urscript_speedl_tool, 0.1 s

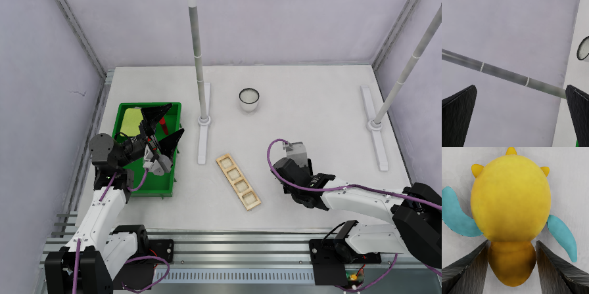R 211 909 392, 11 70 71, 98 -21 6, 43. L -151 648 457, 89 -10 43, 24 93 -26, 85. Camera 941, -4 87 50, 100 4 0

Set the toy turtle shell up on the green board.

speedl(in_tool([0.125, -0.056, -0.112, 0.45, -0.35, 0.28]), a=5) # right
rq_move(194) # right
speedl(in_tool([0.000, 0.000, 0.000, 0.00, 0.00, 0.00]), a=5) # left
rq_move(0) # left
